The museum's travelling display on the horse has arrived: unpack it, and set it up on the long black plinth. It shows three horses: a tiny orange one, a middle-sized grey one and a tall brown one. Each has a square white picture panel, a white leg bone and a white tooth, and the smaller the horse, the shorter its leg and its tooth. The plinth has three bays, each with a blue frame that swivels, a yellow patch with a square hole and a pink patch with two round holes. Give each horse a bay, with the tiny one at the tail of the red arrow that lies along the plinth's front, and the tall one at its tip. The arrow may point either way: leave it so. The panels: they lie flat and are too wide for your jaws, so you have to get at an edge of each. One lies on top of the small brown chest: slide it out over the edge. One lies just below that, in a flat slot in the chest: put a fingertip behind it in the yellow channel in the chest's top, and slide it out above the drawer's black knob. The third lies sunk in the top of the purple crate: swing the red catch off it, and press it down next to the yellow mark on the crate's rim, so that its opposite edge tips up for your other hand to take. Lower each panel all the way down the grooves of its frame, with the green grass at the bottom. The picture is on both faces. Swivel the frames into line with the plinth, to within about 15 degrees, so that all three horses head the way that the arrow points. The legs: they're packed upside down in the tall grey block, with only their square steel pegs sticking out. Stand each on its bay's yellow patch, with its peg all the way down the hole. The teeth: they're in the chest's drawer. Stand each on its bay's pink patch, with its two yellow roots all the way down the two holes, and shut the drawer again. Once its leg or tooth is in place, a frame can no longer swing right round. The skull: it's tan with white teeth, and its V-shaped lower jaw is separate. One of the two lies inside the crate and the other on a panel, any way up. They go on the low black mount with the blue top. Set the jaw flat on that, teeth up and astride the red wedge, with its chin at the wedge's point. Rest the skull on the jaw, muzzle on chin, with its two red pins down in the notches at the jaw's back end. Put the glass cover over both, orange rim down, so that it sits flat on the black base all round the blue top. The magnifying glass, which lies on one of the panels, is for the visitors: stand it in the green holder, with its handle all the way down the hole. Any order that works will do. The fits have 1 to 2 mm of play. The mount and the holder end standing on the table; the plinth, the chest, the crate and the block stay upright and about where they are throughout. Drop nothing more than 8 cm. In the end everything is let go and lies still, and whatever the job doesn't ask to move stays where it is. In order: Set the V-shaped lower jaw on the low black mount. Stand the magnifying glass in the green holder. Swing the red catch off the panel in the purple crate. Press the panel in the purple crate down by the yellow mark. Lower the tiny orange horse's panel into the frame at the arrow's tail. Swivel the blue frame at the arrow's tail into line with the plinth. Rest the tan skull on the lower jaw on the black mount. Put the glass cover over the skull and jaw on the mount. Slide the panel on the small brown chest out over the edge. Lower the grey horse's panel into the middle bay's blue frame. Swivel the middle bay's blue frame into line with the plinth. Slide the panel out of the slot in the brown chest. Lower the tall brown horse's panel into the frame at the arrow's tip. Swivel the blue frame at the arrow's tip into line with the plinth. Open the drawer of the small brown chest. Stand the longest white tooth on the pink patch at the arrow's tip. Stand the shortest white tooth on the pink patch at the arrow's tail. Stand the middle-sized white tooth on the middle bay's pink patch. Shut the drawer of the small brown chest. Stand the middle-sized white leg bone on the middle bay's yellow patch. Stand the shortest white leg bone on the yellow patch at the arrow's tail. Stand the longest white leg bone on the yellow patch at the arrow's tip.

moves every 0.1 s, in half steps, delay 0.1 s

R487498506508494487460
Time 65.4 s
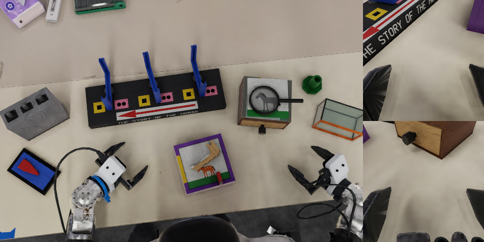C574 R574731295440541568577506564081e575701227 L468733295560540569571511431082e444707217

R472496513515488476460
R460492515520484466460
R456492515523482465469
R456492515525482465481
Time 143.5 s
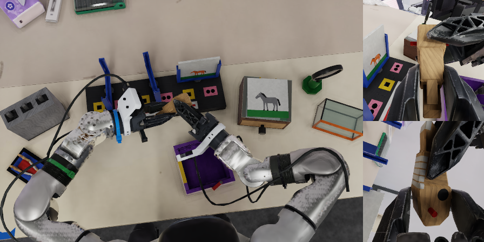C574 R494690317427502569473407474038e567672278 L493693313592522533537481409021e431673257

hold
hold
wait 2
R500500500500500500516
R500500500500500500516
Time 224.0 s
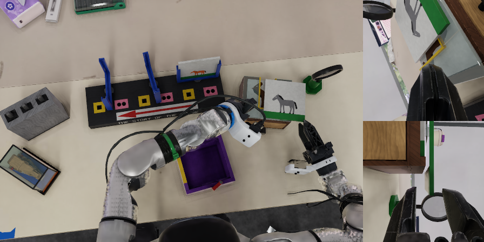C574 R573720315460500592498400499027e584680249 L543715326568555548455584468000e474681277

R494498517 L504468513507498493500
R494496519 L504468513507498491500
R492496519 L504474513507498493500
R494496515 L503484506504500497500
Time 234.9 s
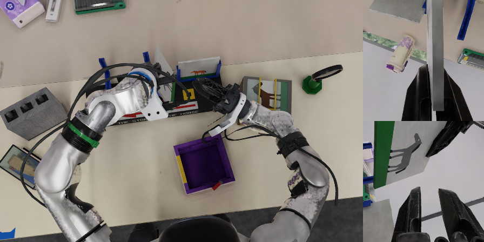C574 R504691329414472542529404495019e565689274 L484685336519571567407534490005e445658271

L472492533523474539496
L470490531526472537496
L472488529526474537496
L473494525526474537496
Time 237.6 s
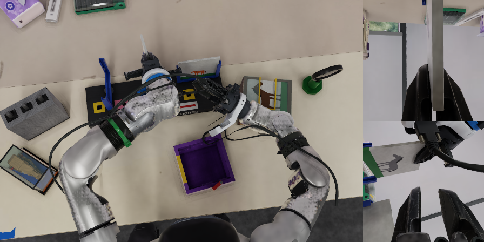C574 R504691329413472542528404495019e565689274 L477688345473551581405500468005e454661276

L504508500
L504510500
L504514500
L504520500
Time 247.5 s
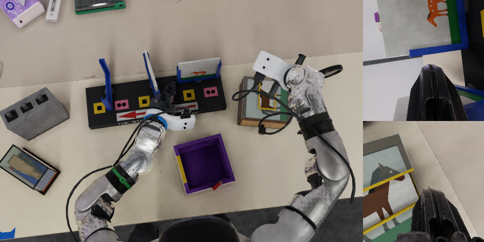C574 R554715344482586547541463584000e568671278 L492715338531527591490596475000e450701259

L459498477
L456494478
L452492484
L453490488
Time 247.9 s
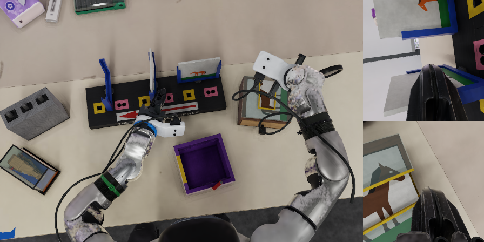C574 R554715344482586547541463584000e568671278 L485716334531528591490596474000e445701255

L450492500
L449494508
L452496516
L453498520
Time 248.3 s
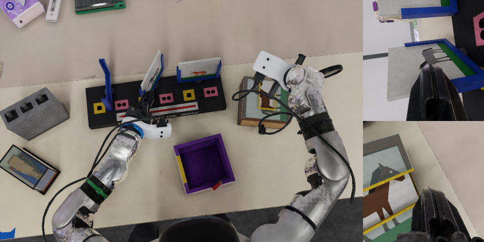C574 R554715344482586547541463584000e568671278 L478715333532527591490596475000e440699252

L461498519
L472496515
L476496515
L480494518
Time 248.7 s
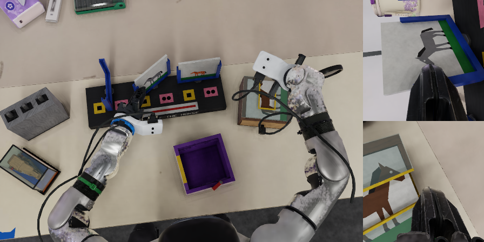C574 R554715344482586547541463584000e568671278 L473716335533527590490596474000e439697252

L477494521
L477494519
L479496520
L482496518
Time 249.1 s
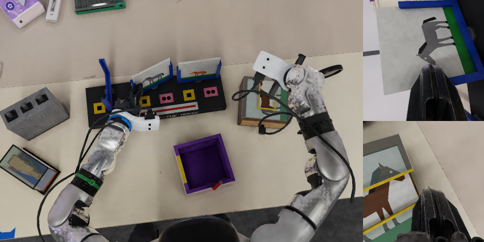C574 R554715344482586547541463584000e568671278 L471716338533527590490596474000e439696253

L484496514
L487496508
L489494507
L491494505
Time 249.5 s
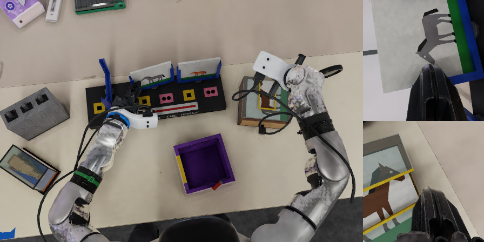C574 R554715344482586547541463584000e568671278 L470716339533528590490596474000e439696254

L491494505
L491494505
L491494505
L494494503
L496496501
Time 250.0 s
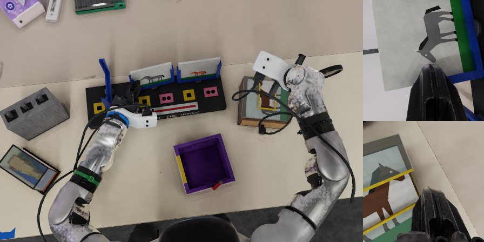C574 R554715344482586547541463584000e568671278 L470716339532527591491596475000e439696255

hold
hold
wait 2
R495514505
R495526511
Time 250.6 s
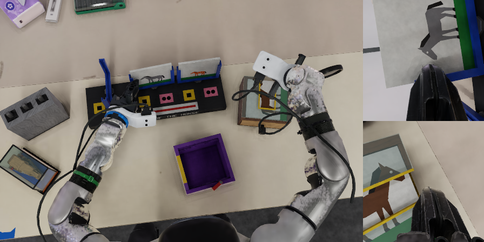C574 R554715344481586547541464584000e567672278 L469715340531527591491596475000e439695254

R496536516
R500542514
R503534508
R507526505
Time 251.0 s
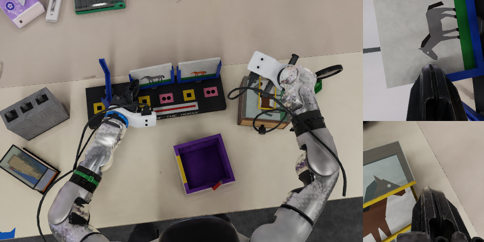C574 R552720347481586547540464584000e564674280 L469715340531527591491596475000e439695255

R507516493
R502510484
R499504474
R496502469
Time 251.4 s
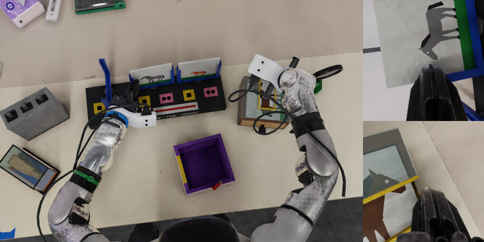C574 R554723346483586547540462583000e565675279 L469715340531527591491596475000e439695255

R491504475
R493504475498500500500
R493506475
R495506473
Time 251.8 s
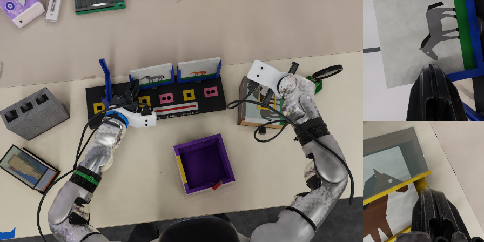C574 R553722342483586548540461583000e569675276 L469715340531527591491596475000e439695255

R497506479
R498508482
R499508480
R499508476
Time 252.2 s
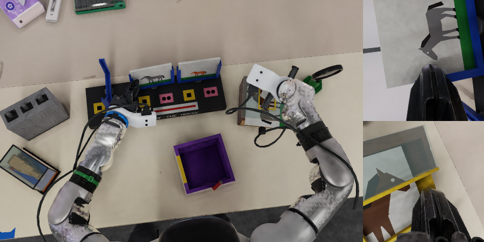C574 R553722340483586549540460583000e571674274 L469715340531527591491596475000e439695255

R499508474
R499510480
R498510486494500503500
R499510490494500503500
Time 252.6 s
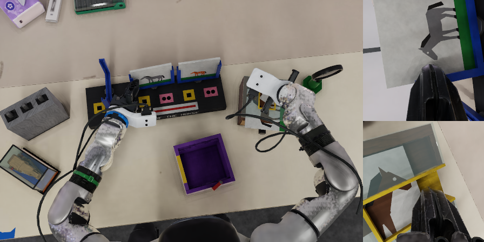C574 R552722338483585549540460583000e572674273 L469715340531527591491596475000e439695255

R499510490494500501500
R499510490
R501510490
R499510492
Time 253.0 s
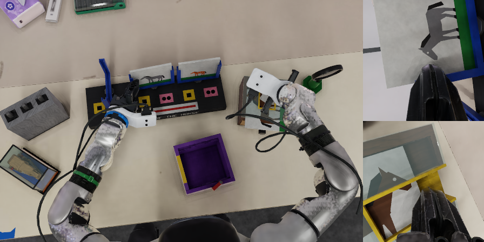C574 R552722337483586549540461583000e572674273 L469715340531527591491596475000e439695254

R501510492
R501510492
R499508494
R499508494
R501508494
R501508494
R500508496
R500508496
R501508494
R501508494
R500508496
R500506496
R503490492 L489492474
R503470488 L480484447
R505466491 L481480445
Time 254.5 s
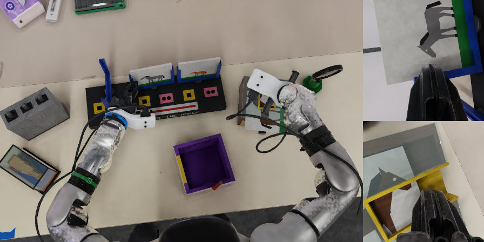C574 R552722336482587546540464584000e573673272 L468715337531528591490596474000e438695253

R506446501506500499500 L498478471
R505430507510500499500 L503486492
R503436510522490499500
R494452513534480498500
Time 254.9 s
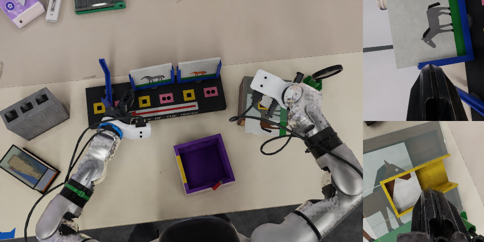C574 R554716332483589543540466586000e575670270 L467712332532527591490596475000e434694248

R490466517544472499529 L496502500
R481466522548470500529 L496502500
R481466520552472502520 L496502500
R482464518554474503500
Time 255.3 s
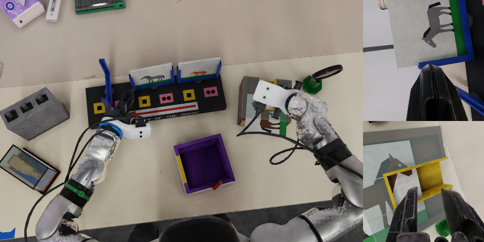C574 R554716331477581554528452583026e579670265 L467712332532527591491596475000e434694247

R484464512554476505500
R481460510556476507500
R486458502556476505500
R484458496556476505500
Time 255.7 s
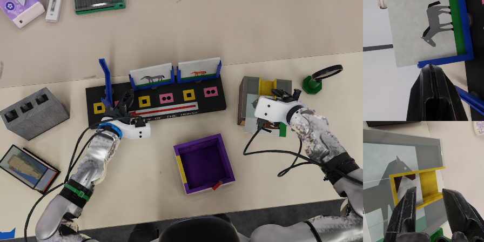C574 R552716330467566568519434573027e582670259 L466712332531527591491596475000e434694247

R487458490556478505500
R488464482554478505500
R492466471552478504500
R492466465552476504500
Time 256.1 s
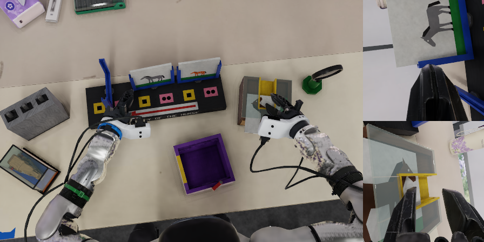C574 R551714326457545578514418555027e584668254 L466713332531527591491596475000e434694247

R498468455550476504500
R500472450550476504500
R506478438548476504500
R508484433548476502500
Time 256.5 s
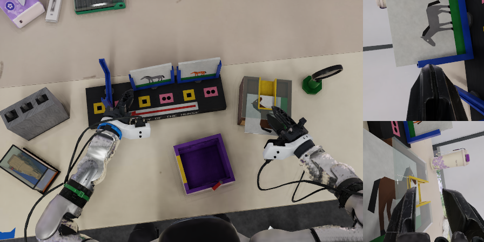C574 R551712318446523581511406534027e585668251 L466713332531527591491596475000e434694247

R510500433540478499500
R511512443533480496500
R510516455527484497500
R510510471519490496500e503524488
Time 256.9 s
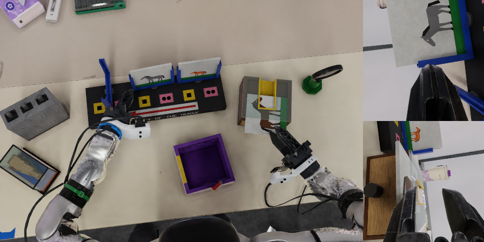C574 R553714307437507577508401515027e585671249 L466713332531527591491596475000e434694247

R510512485517494494500e501524490
R508506501519498492500
R507506507519498492500
R509508505513500494500
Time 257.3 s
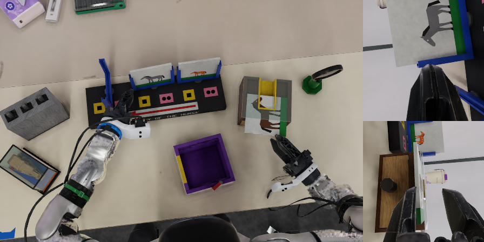C574 R554719304436503576504400508027e585676247 L466713332531527591491596475000e434694247

R510508503511498495500
R508506501511498495500
R508508501511498495500
R508508501511500495500
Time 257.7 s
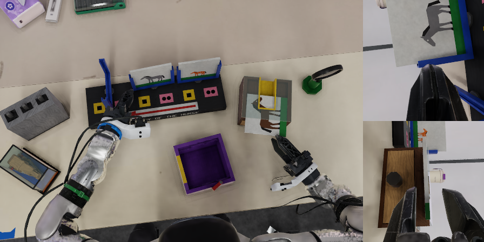C574 R555721305436502577501400503027e585679248 L466713332531527591491596475000e434694247

R506502501508500497500
R504496499506498497500
R502494498
R502494498
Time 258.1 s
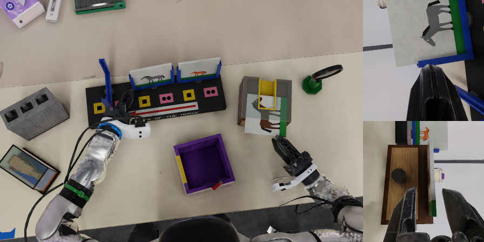C574 R556723305436501577498400500027e584681248 L466713332531527591491596475000e434694247

R502492500
R502492500
R500494500
R500496500
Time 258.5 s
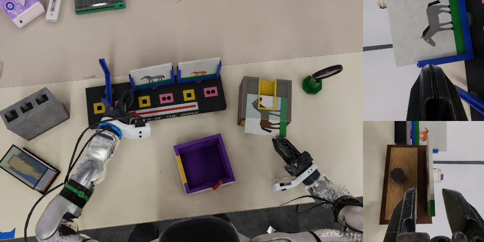C574 R556722305436500577498400499027e584681248 L466713332531527591491596475000e434694247

hold
hold
R490496513
R481496524
R476496529
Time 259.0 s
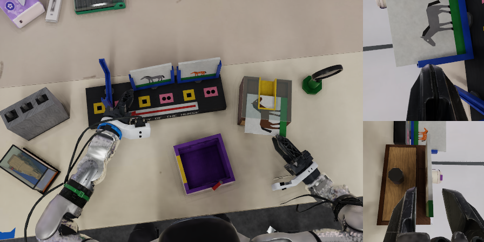C574 R555722306435500576497400498027e584681248 L466713332531527591491596475000e434694247

R481496526
R485496522
R486498518
R486498518
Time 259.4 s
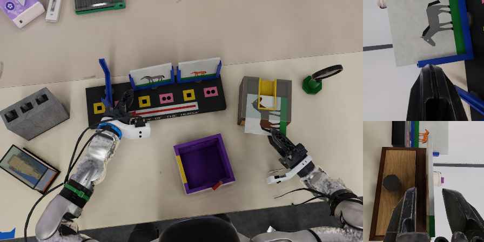C574 R552722309435501576497400499027e584682250 L466713332531527591491596475000e434694247

R488498517
R488496517
R488496517
R490496515
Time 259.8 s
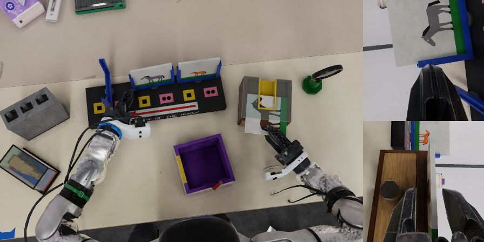C574 R550722311435501576497400499027e583683251 L466713332531527591491596475000e434694247

R495496511
R497496508
R499494506501502504472
R499496506500502504472
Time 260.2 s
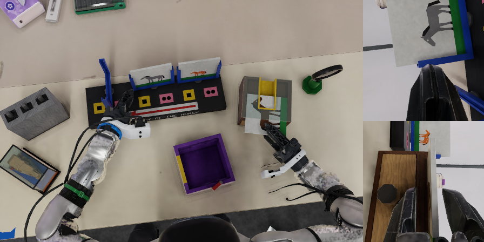C574 R549722312435501576497400499021e583683251 L466713332531527591491596475000e434694247

R497494506500502504485
R500498504500502500495
R500500502500502500495
R500500500500500500495
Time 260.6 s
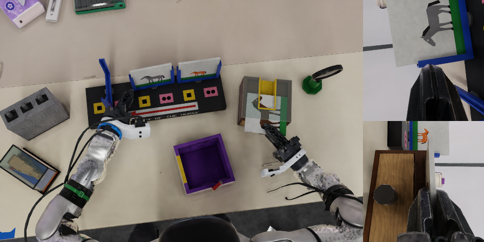C574 R549722313435501576498400499005e583683251 L466713332531527591491596475000e434694247

hold
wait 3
R499500478 L517484480514504502529
R497500457 L533468460528508503529
R495498457 L535462460530508504520
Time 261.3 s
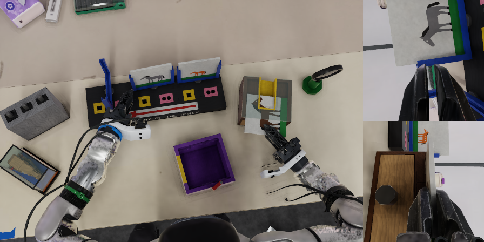C574 R549722311435500576499400499005e583683250 L467712330532524592491597478017e434695246

R493500459 L537454458533508506500
R494500453 L538452450535508506500
R494498455 L538456450532508506500
R494500455 L541452449532510506500
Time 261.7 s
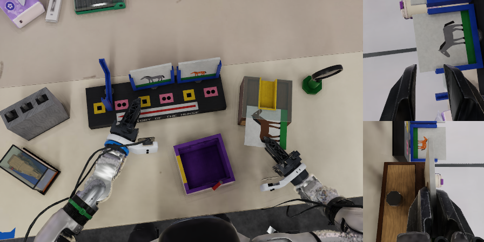C574 R549722303436501577499400500005e585680247 L473706322535508593488599496028e433697240

R494500453 L543450445533510506500
R494500453 L541454445533510506500
R494500451 L547454443534510504500
R492500449 L554454442532510504500
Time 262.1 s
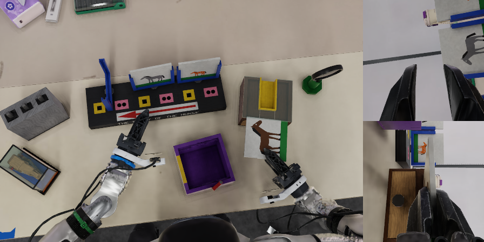C574 R548722296436500577499400499005e586678244 L479699313539493592485598514028e433698235

R490500448 L556456440530512504500
R469476472509490505495 L539470461520508504500
R453456492517484510495 L521486478510506501500
R454458500515484510495 L511496489
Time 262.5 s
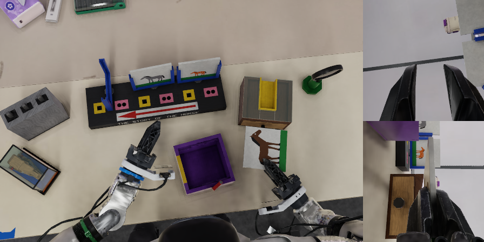C574 R546720291435498576500400496005e586676243 L485692306544481588484594529028e434700233

R452458510511482509495 L507498493
R445458519509478507495 L507500493
R441458523509478509495 L507500493
R441458523507478507495 L507502495
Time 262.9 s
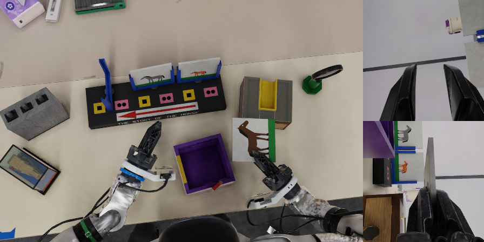C574 R538712294428488569506401488005e586676245 L486692305544480587484594530028e434700233

R439456523507476505495 L504500497
R443454521505476505495
R441456521508478503495
R438454525508480501495
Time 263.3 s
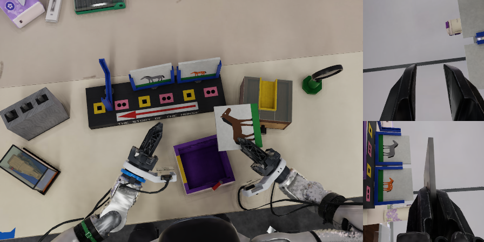C574 R529704300421483559510402484005e585677249 L486692305545480587485594530028e434700232

R441456523510482501495
R435462520512484499495e487534523
R433470520514486500495e481544524
R435474518516488500495
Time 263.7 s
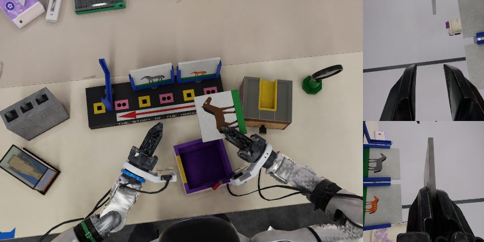C574 R518698304416479549512403480005e583680253 L486692305545480587485594530028e434700232

R458480513514492498495
R463490505510494499495
R464494502510494499495
R462492501510494501495
